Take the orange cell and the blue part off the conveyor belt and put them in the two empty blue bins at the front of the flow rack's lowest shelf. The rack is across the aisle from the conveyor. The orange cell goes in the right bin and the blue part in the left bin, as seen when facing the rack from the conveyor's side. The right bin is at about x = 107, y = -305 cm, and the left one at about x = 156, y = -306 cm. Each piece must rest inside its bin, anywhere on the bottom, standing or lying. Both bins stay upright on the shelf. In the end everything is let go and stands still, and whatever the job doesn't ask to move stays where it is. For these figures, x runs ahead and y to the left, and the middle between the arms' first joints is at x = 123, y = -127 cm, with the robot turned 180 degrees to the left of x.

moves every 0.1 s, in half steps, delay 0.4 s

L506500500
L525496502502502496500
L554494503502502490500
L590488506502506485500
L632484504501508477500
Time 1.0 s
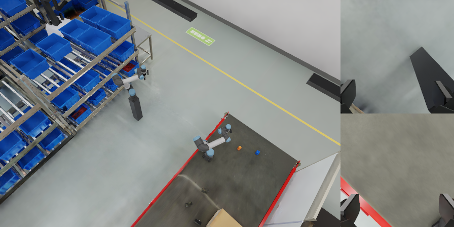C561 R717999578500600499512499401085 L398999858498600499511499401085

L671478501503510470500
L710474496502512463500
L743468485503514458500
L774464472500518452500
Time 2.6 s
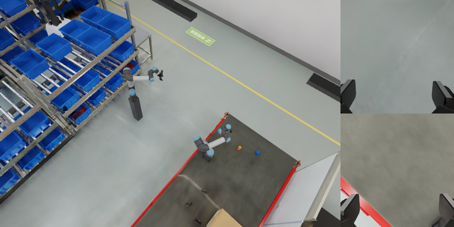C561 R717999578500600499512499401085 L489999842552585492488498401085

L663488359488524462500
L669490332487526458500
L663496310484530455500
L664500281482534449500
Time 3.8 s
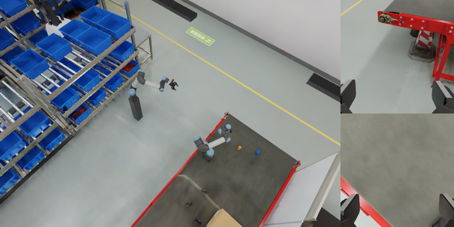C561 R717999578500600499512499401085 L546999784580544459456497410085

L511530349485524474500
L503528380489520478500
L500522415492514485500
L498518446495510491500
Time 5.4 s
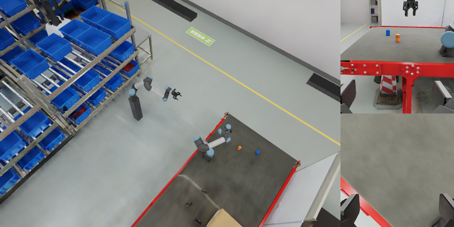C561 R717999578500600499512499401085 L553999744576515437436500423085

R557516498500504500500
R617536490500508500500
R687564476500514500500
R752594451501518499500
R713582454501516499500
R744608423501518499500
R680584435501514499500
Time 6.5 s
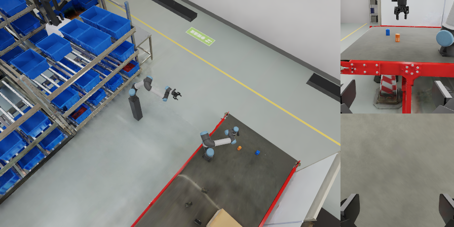C561 R753999571499600499503499400085 L553999744576516437436499423085

R633604391500512500500
R632616375500512500500
R618614374500512500500
R598600387501510499500
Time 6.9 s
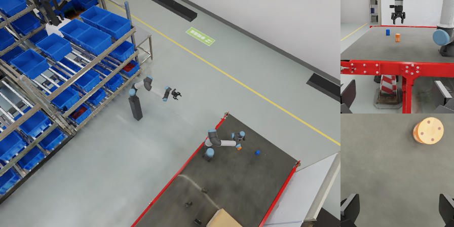C561 R777999557500600500496500400085 L553999744576516437437499423085

R570574417501508499500
R543546446
R523524472
R512512487
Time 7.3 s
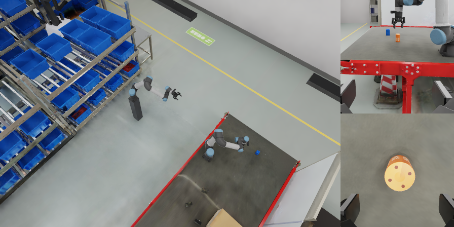C561 R793999541499600500491500400085 L553999744576516437437500423085

R507504493
R506502498
R504500499
hold
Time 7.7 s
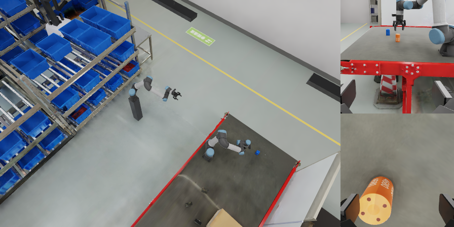C561 R797999537500600500489500401085 L553999744576516437437500423085

hold
hold
hold
hold
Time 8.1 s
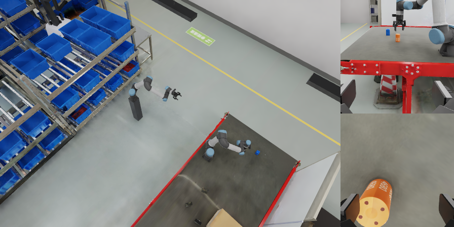C561 R797999536500600500489500401085 L553999744576515437437500423085

R486504520
R462510560
R448512578
R453510571
R466506552
R478502530
R488498516
R492498509
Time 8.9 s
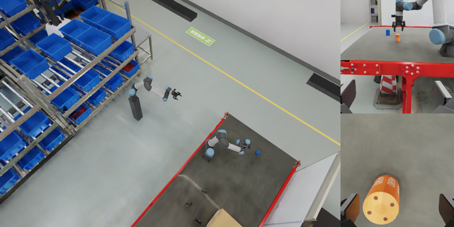C561 R793999543500600500489500401085 L553999744576515437437500423085

R494496505
R496496504
hold
hold
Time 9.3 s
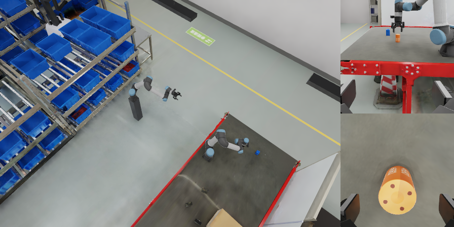C561 R792999546500600500489500401085 L553999744576515437437500423085

hold
hold
hold
hold
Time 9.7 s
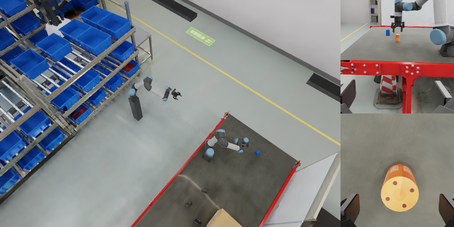C561 R791999546500600500489500401085 L553999744576515437437500423085

R501512499
R502524496
R502534496
R502544496
R500548497
R500550497
R500552497
R499552496
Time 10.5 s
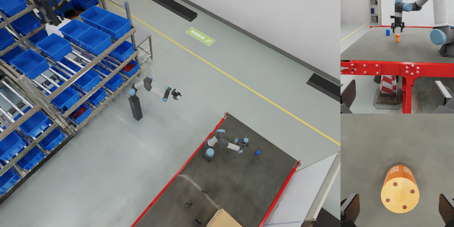C561 R791999546501600500489500401085 L553999744576515437437500423085

R499542496499500501460
R497532497499500501460
R499522499499500501460
R499516499
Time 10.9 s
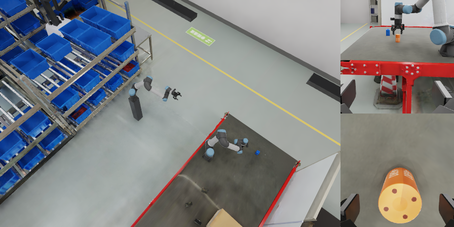C561 R791999546501600500489500401085 L553999744576515437437500423085

R499512499500500503460
R499510499500500503460
R499508499500500503460
R500506500500500503460
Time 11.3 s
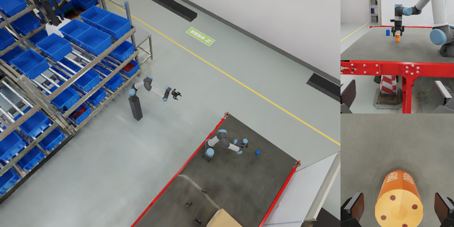C561 R791999546501600500489500401062 L553999744576515437437500423085

R497462500500500500460
R496424501500500500460
R490380509500500500460
R482346516
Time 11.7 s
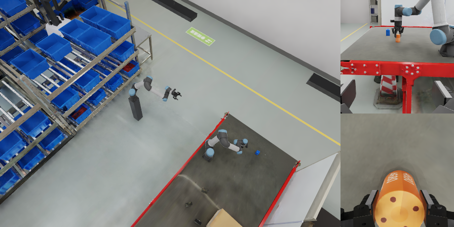C561 R791999546500600500489500401044 L553999744576515437437500423085

R483368517
R488402513
R492438509
R497462505
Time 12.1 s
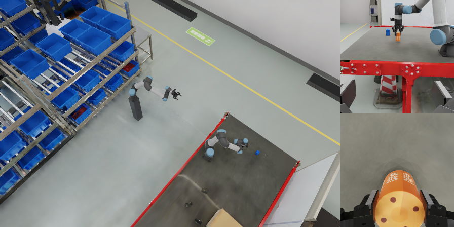C561 R790999547499600500489500401043 L553999744576515437437500423085

R500476503
R501482501
R501488501
R501492499
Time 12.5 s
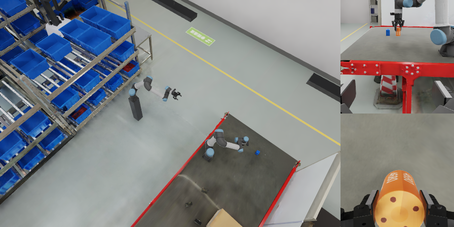C561 R788999548499600500489500401043 L553999744576515437437500423085

hold
hold
hold
hold
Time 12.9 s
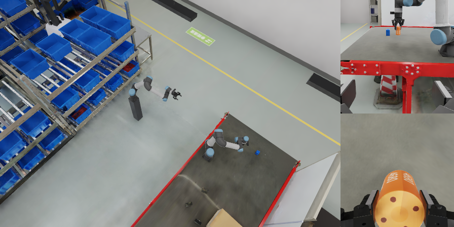C561 R788999548500600500489500401043 L553999744576515437437500423085

hold
hold
hold
hold
R499504501
R499504501
R499504501
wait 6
R495502518503496503490
R478506565511486506490
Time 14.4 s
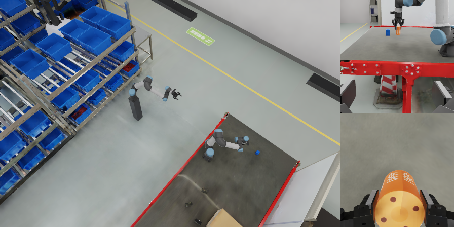C561 R788999548500600500489500401043 L553999744576515437437500423085

R449512633525468513490
R410512713541450520490
R419510686537456518490
R380504736550444523490
R338496773559434528490
R361492727548446524490
R318482756558438529490
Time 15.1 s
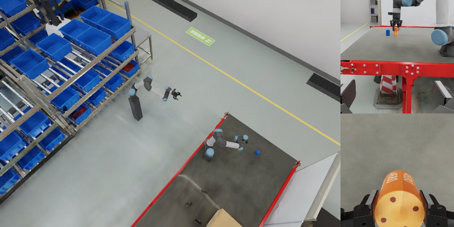C561 R782999565493599510502511401043 L553999744576515437437500423085

R358482687543454521490
R318470711551446527490
R360474656540460521490
R319462679548454527490
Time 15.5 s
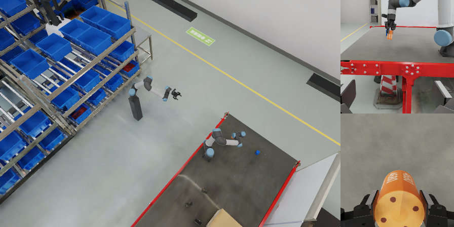C561 R765999594478594528523532408043 L553999744576515437437500423085

R293452685553452530490
R331458650544462525490
R322452643544462525490
R338454622538468525490
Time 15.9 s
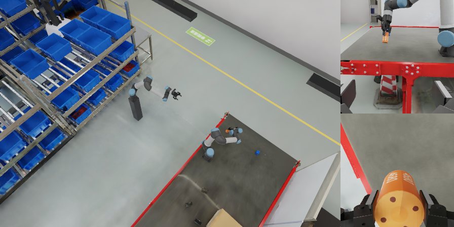C561 R746999616463584539535552422043 L553999744576515437437500423085

R365460595531474520490
R404470566523482514490
R442480540514488509490
R470488521507494505490
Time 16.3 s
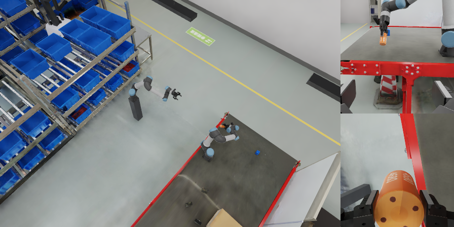C561 R721999637445569547540571442043 L553999744576515437437500423085

R485492510
R494494505
R498496504
R501496501
